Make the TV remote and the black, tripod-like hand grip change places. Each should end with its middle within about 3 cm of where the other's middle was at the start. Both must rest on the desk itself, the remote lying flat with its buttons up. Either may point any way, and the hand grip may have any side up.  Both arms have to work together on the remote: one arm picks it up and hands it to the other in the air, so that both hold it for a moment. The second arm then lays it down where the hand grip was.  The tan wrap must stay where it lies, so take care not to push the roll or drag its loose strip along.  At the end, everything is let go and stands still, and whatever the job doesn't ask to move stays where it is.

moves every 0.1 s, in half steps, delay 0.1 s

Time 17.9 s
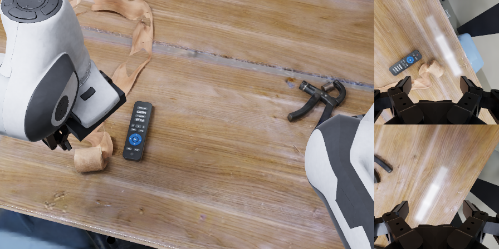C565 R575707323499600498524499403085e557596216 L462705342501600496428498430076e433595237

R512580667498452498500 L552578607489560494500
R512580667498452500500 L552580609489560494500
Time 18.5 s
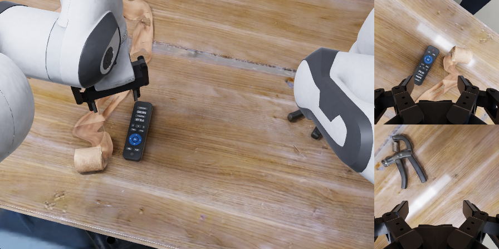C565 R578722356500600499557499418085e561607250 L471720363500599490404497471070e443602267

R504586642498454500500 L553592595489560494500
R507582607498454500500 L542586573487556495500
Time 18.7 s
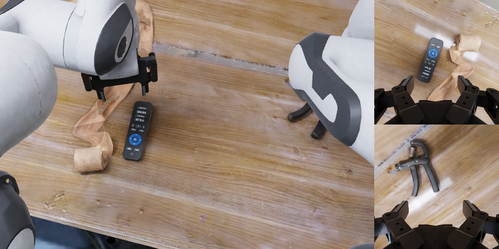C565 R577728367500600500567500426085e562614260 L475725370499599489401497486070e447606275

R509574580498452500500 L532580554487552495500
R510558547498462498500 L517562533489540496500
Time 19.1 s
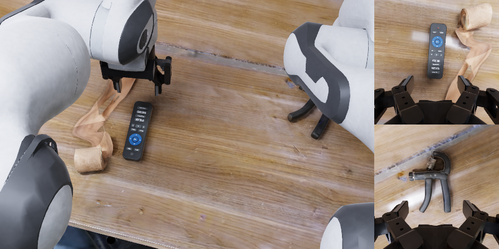C565 R578738378500600500581501442085e564625270 L480736377498599485401499511070e451615287

R502514510498490498500 L497512505496510499500
R502508508498494498500 L497504505496506501500
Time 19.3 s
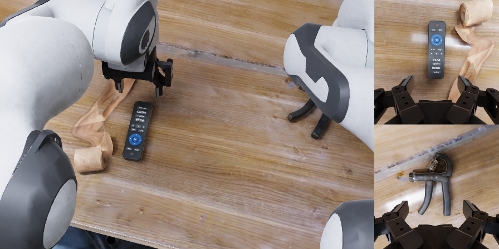C565 R578739379500600500583500445085e565626271 L480738378498599484401500515070e452616288

R503508505 L497504503
R503510503 L496504501
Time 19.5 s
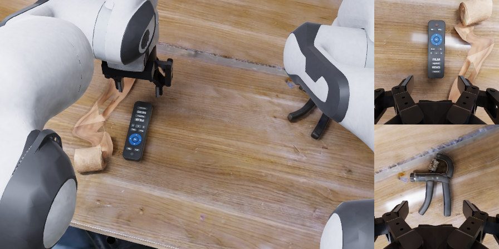C565 R578739380500600500584501446085e565626271 L480738378498599484401500515070e451616288

R505512503 L496506501
R503512503 L494508501
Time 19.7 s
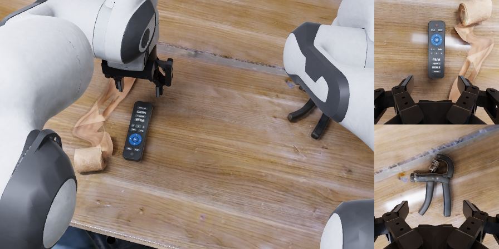C565 R578739380500600500584500446085e565626271 L480738378498599484401500516070e451616288

R503510503 L497508503
R501506504 L499508504
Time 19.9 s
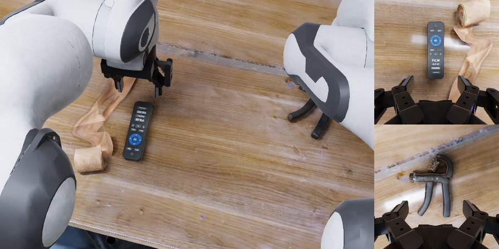C565 R578740380500600500585500447085e565627272 L480738378497599483401500517070e451617289

L500504502
hold
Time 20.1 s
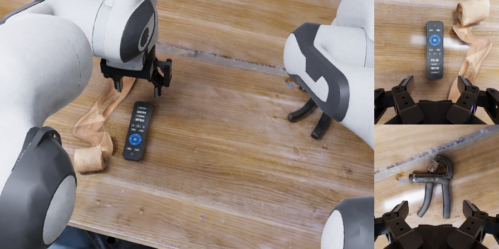C565 R578741380500600499585499447085e566628272 L479739378497598483401500517070e451617289

R500496498
R499496496
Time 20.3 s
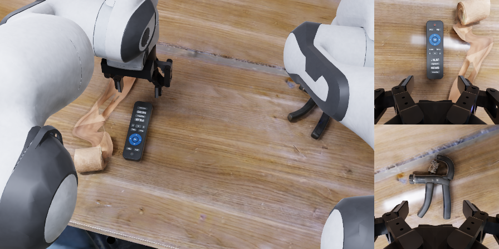C565 R578741381500600499585499447085e566628273 L480739378497598483401500517070e451617290

R499498496
R499498496
R499498496
R499498496
R499498496
R499498496
R499498496
R499498496
R499498496
R499498496
R499498496
R499498496
R501518496 L501518496
R502536498 L505538493
R502554500 L506556489
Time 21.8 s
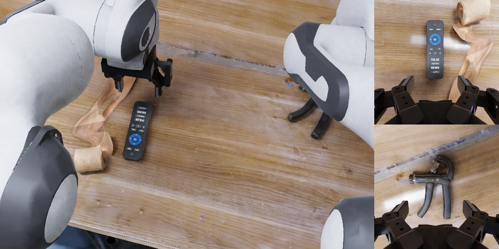C565 R578741380500600499585499447085e566628273 L480739378497598482401500517070e451617290

R503568505502498500500 L508574490
R505578511 L507584492
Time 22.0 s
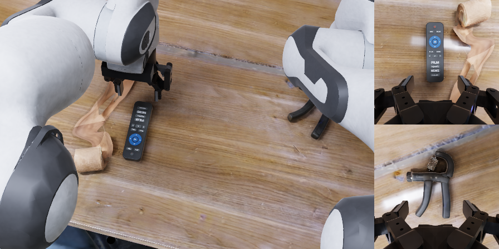C565 R578743379500600497585499447085e566629273 L479742376496598481401500517070e452618290

R505584513 L507588494
R505578513 L505580495
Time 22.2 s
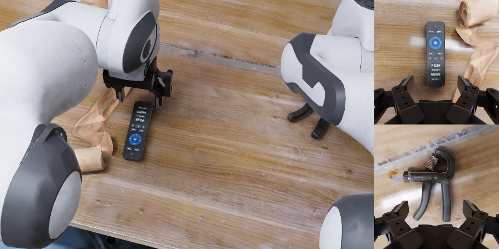C565 R578748378500600497585498447085e566630274 L480747375496598481402500517070e452619291

R505570511 L503570495
R505554511 L503554497
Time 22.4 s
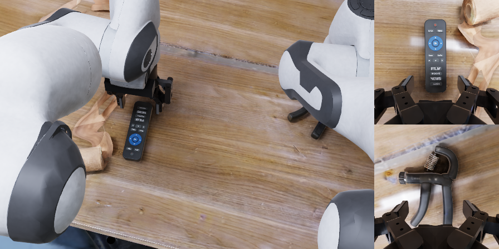C565 R578753378500600497585498448085e566633276 L479752374496598481402500518070e453621293

R505542511 L504542499
R505528513 L505528503
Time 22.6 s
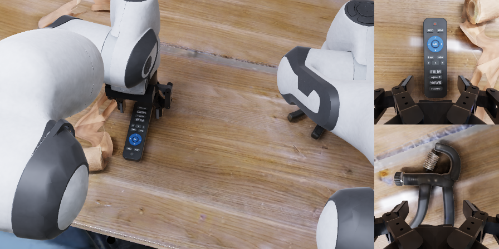C565 R578757378500600497585498448085e566634277 L479755373496598481402499518070e453622294

R505520513 L505520505
R505514513 L506516507
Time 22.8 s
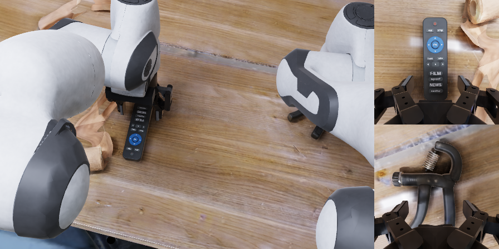C565 R578758378500600497585499448085e566635277 L479756373496598481402499518070e453622294

R505514513 L506516507
R505514513 L505516505
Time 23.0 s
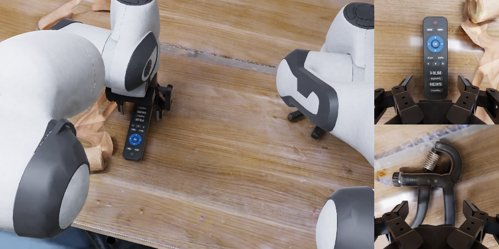C565 R578758378500600497585499448085e566635277 L479756373496598482402500518070e453623294

R505514513 L502514502
R505514511 L502508502
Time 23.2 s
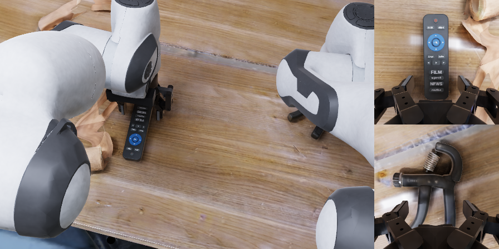C565 R578758378500600498585499448085e566635277 L480757374497598483402500518070e453623295

R506512507
R505508505
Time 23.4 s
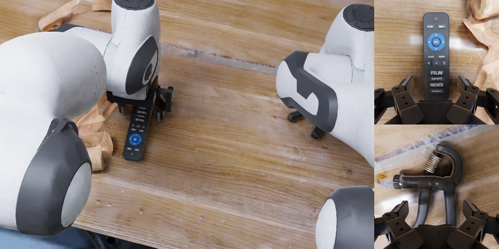C565 R578759379500600499585499448085e567635277 L480759374497598483402500518070e453623295

R503502505 L500496502
R501498506 L500496502
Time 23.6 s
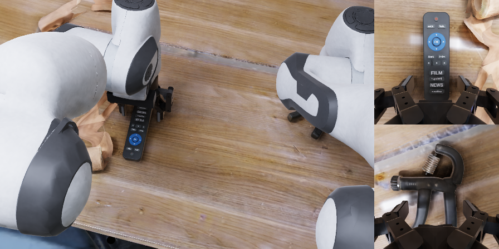C565 R578760379500600499585499448085e567636278 L480759374497598483401500517070e453624295

R501496506 L500496502
R501496506 L500496502
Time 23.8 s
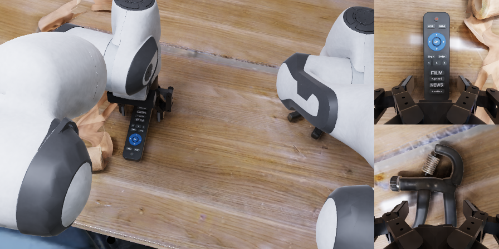C565 R578760379500600499585499448085e567636278 L480759374497598483401500517070e453624295

R501498504 L500496502
L500496502
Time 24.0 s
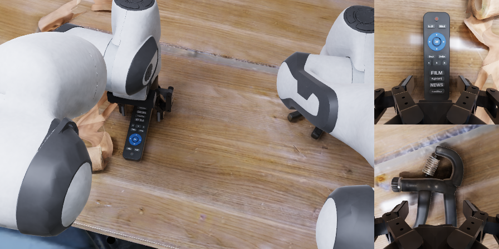C565 R578760379500600500585500448085e567636278 L480759374497598483401500517070e453624295

hold
hold
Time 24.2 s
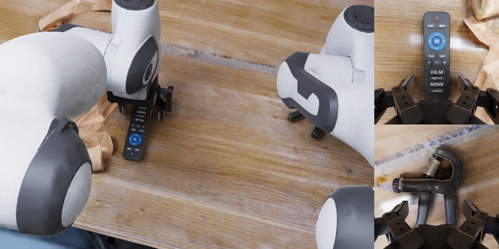C565 R578759380500600500585500448085e567636278 L480759374497598483401500517070e453624295

hold
hold
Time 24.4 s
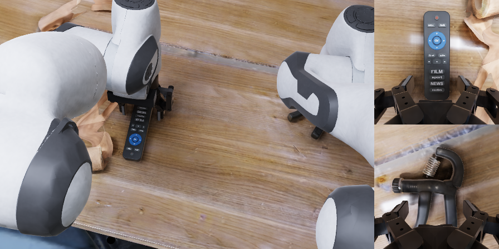C565 R578760380500600500585500448085e567636278 L480758374497598483401500517070e453624295

hold
hold
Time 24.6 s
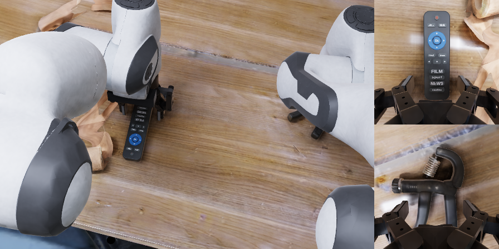C565 R578760380500600500585500448085e567636278 L480758374497599483401500517070e453624295

hold
R500498498500498500460 L500498498500500500460
R500498498500498500460 L500498498500500500460
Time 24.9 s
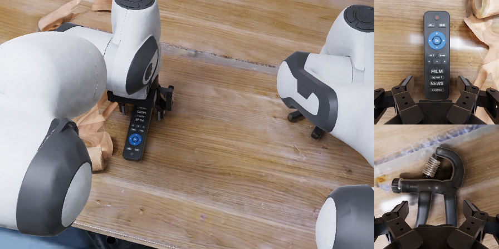C565 R578760380500600499585500448084e567636278 L480758374497599483401500517069e453624295

R500498498500498500460 L500498498500500500460
R500498498500500500460 L500498498500500500460
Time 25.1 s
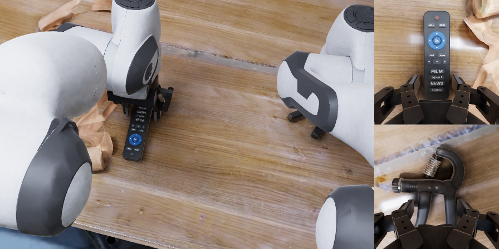C565 R578760380500600499585500448064e567636278 L480758374497599483401500517045e453624295

R500500498500500500460 L499498496500500500462
R500500498500500500460 L499500496500500500461
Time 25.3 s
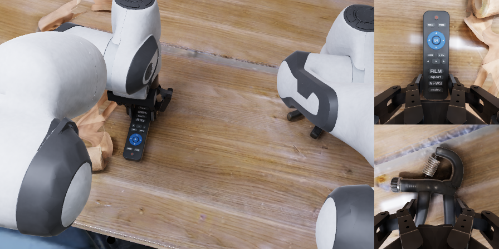C565 R578760380500600499586499448059e567636278 L480758374497599483401500517038e453624295

R500500498500500500460 L499500496500500500461
hold
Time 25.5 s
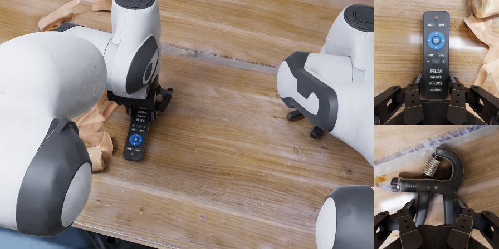C565 R578760380500600499586499448059e567636278 L480758374497599483401500517038e453623295

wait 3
R500480498 L500478498
R500460498 L500458498
R487424497500494500490 L498430498500492500490
R476390495500490500490 L497408497498484500490
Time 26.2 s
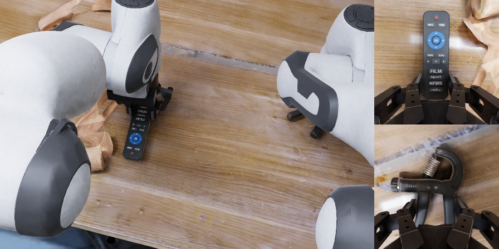C565 R578759380500600499586499448059e567636278 L480756374497599483401500517038e453622294

R436378489500484500490 L483398496498470500490
R397378479500482500490 L471396496500458498490
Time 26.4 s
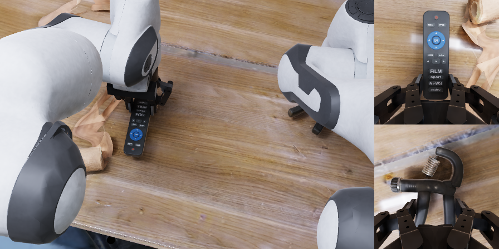C565 R577753380500600499587499451059e566633276 L480750375497599483401499512038e452620292

R362410469500480500490 L448412497500444498490
R342440459500480500490 L429428495499436496490
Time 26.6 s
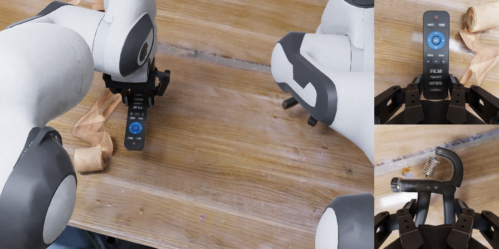C565 R570744381500600500589500455059e564629273 L478742375498599483400498501038e451616289

R336470454500482500490 L415452494497430497490
R340486453500484500490 L409468495497428497490
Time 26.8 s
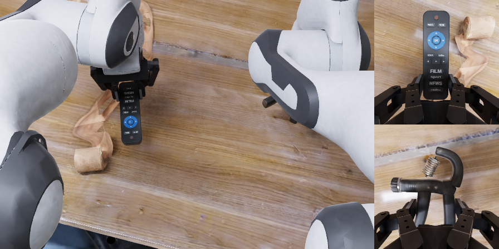C565 R558739379500600500592500461059e560625271 L473737375501599484401499485038e448613286

R345492458500486500490 L407482496499428496490
R349492463502486500490 L409490497499428496490
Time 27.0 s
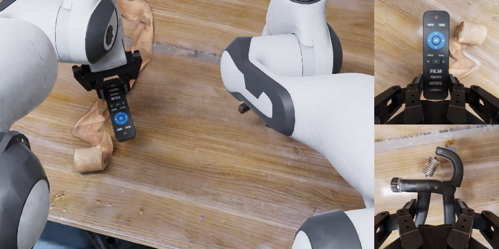C565 R545739376500600498594500466059e556624270 L465734375504599484406498466038e445611284

R350488467504488499490 L412494501501428496490
R350486469504488499490 L413496505502428498490
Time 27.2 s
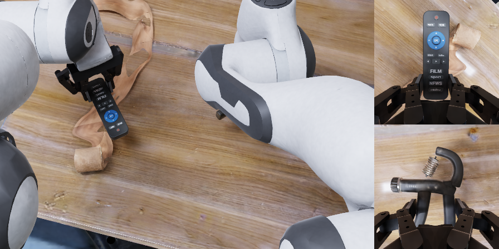C565 R533740374500600498596500471059e552624270 L458734375507598484414498449038e443610283

R348486472504486499490 L411496507503428497490
R348488472504486499490 L412496509503428497490
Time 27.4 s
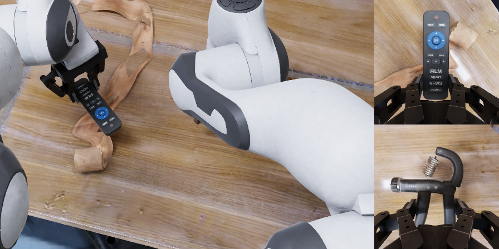C565 R521740372500600498597500476059e549624269 L450734375510598485425498434038e441610282

R347496474504486499490 L410496509505428497490
R348506478504486499490 L410496509505428497490
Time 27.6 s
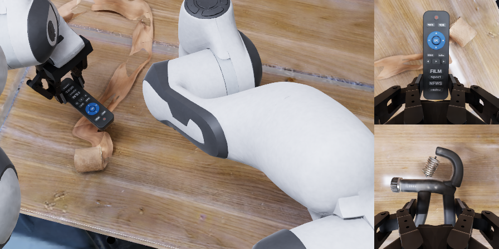C565 R509739369500600498598499481059e545624269 L443734375512598487438497421038e439609282

R358530486502486500490 L420496509503434497490
R368556494502488502490 L430496509503442497490
